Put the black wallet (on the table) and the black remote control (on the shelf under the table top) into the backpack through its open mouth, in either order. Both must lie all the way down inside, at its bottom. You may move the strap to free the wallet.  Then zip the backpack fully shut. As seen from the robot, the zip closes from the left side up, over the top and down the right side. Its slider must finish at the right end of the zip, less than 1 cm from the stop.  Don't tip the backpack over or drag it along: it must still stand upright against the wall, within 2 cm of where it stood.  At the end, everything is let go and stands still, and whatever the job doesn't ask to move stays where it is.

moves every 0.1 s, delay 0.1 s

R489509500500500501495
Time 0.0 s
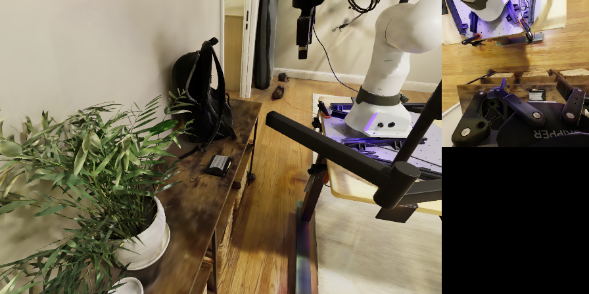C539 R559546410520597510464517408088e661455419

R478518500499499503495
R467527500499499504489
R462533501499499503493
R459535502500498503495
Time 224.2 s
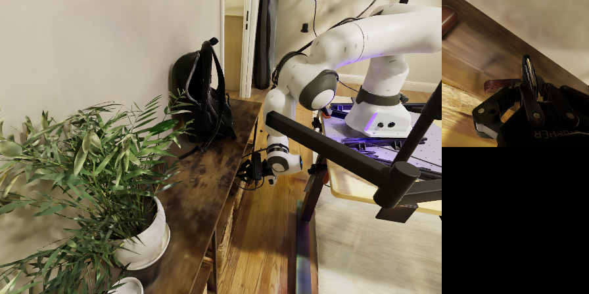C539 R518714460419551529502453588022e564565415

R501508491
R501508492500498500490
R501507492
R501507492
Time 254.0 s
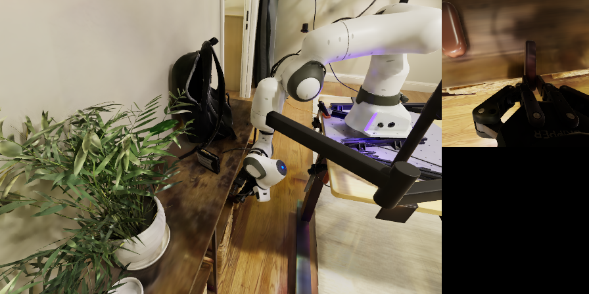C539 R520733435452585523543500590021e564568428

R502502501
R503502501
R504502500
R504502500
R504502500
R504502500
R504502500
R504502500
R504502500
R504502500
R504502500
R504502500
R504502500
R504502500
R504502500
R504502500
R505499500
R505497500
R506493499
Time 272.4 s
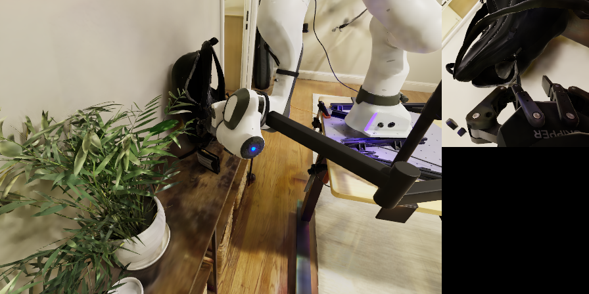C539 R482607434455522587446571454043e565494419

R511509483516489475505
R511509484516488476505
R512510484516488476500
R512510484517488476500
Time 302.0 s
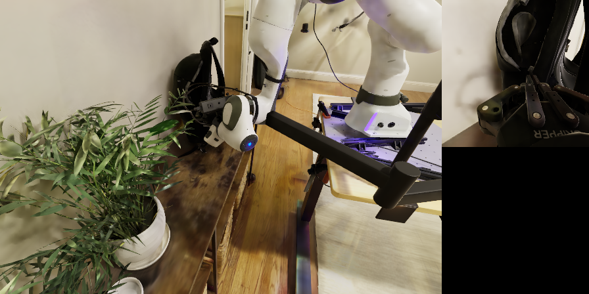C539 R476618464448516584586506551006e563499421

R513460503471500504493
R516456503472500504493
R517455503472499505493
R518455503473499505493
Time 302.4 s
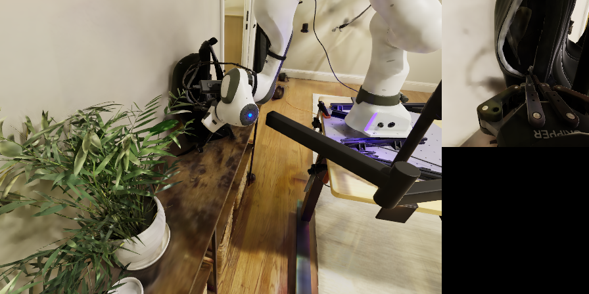C539 R476610465449537577586523546006e570485428

R518456502473498505493
R516457503475501505494
R514458504477505505494
R512460504478508504494
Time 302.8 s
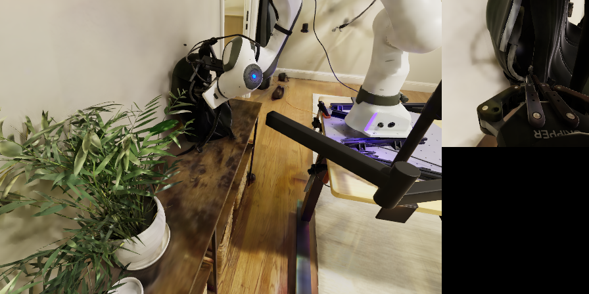C539 R477601466448554566585538535006e580473434

R512463504478511504494
R511464504478511503494
R510465505478511502494
R509466506478511502494
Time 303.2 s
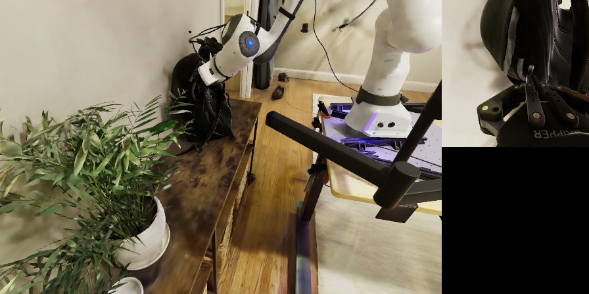C539 R477593468454567558587548513006e587467438

R509468506478510501494
R508470507478510502494
R507471508478510502494
R507472509479510502494
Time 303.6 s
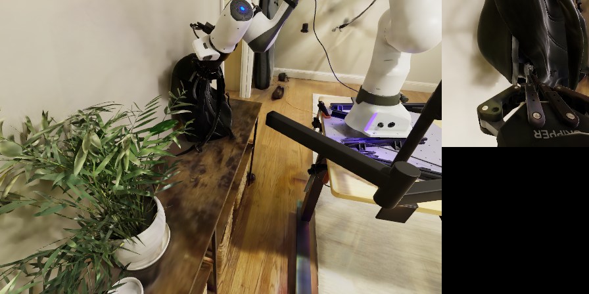C539 R477586470459577548586551492006e592464441

R507471510479509502494
R509478507486505501494
R510484504493501500494
R512491500
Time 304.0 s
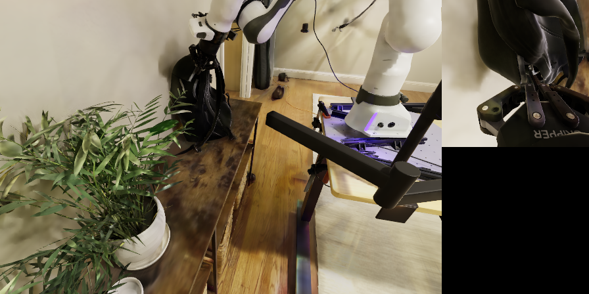C539 R476580474462585536582549472006e595462444

R512496497
R513497496
R513497496
R512497496
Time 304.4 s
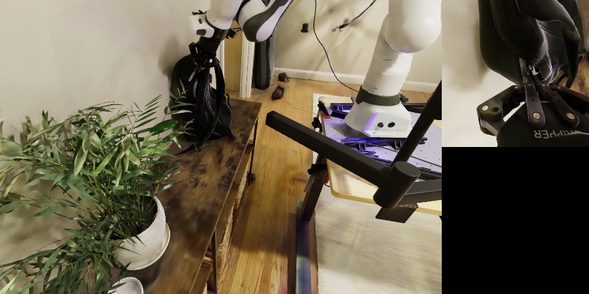C539 R476579474461585535583549472006e597462444

R511497497
R509498497
R506498497
R502499498
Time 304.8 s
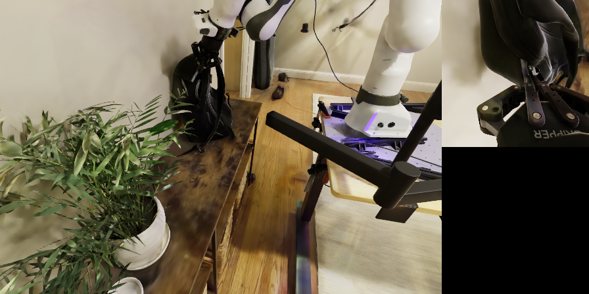C539 R478578474462586535583548473006e598461444

hold
R497500499
R497501500
R497501500
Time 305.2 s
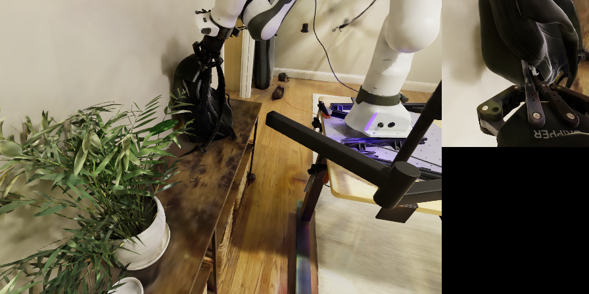C539 R479578473462586535583548473006e599460444

R497501500
R497501500
R497500500
R497501500
R497501500
R496496503496503501494
R495491507493506501494
R494484514487510502494
R492478520484513502494
R492472527482515503494
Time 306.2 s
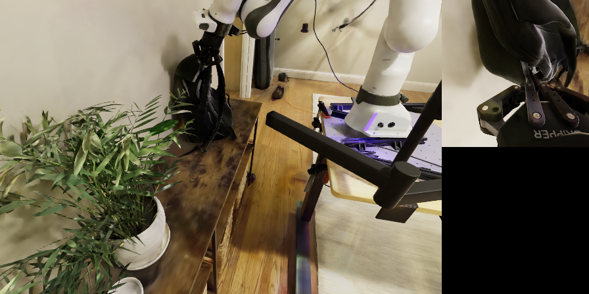C539 R479577474464589528581545462006e600460444

R491470532482515503494
R491471535481515503494
R491474537481515502494
R491477538481515502494
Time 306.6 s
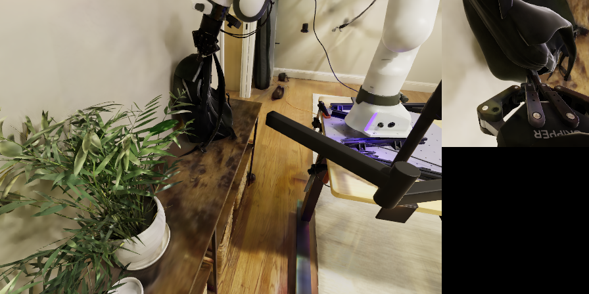C539 R477568481465593513570536438006e602460447

R491480539480516502494
R491485539481517502494
R491487539482517502494
R492490540483518503494
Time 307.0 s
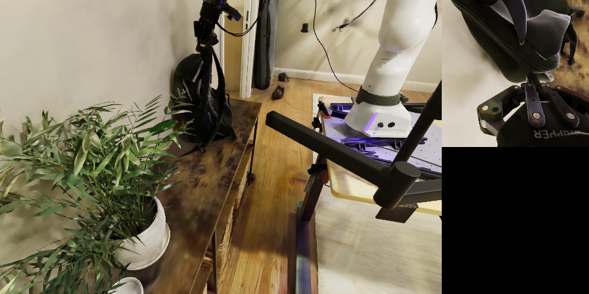C539 R476563489463593503559525423006e603460450

R492492541483519504494
R492495543484520504494
R493497543484521504494
R493500544483522504494
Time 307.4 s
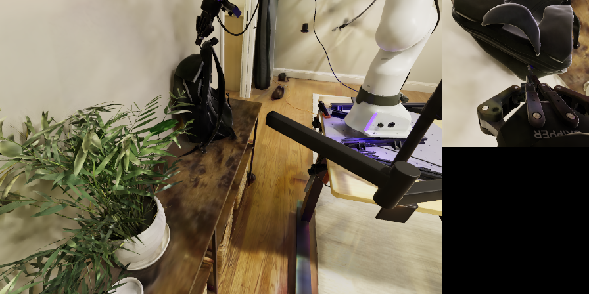C539 R475559499458591495542514410006e603461455

R494502544483523504494
R494505544483523504494
R495507544484522504494
R495509544484522504494
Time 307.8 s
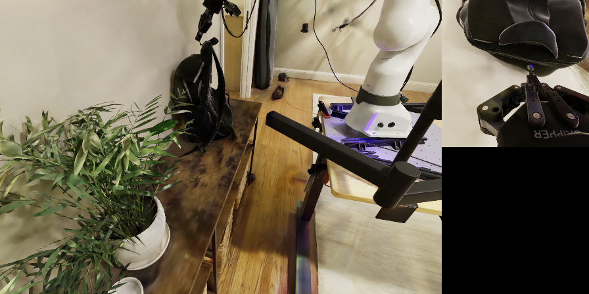C539 R474557509452587491521501402006e602464460

R495511544485521504494
R495514544485521504494
R495515544485521505494
R496518544485522505494
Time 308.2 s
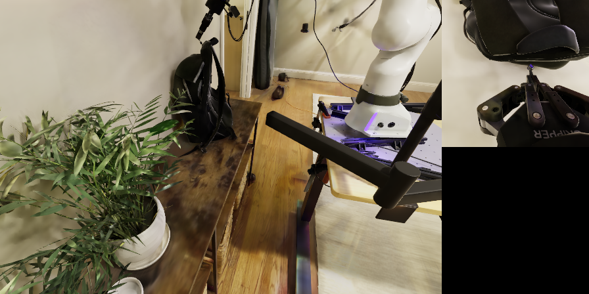C539 R473558519445583488502487401006e601466465

R496520544486522505494
R497522543486523505494
R497523542486523505494
R498526541487521505494
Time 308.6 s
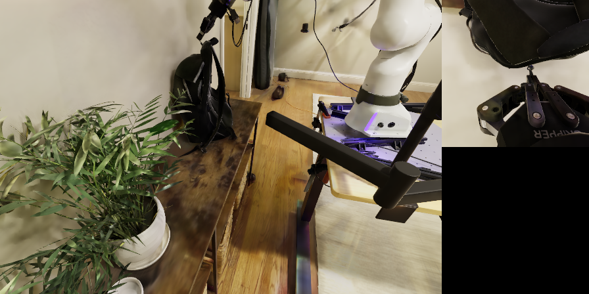C539 R473562531438577489481471406006e600470471

R498527540487519505494
R499529539487518505494
R499531538487518504494
R500533537487517504494
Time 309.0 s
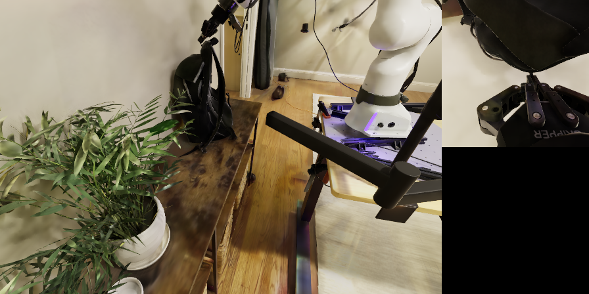C539 R473567539432573490468458415006e600475477

R500535536488517504494
R500537534488517504494
R500538533488517504494
R500540530487517504494
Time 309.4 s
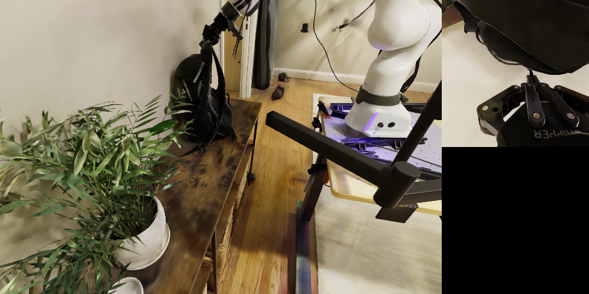C539 R474573546428569492459448425006e599480482

R500541529487517504494e491531521
R500541526488516503494e491531519
R499541524489515503494
R498538520492511501494
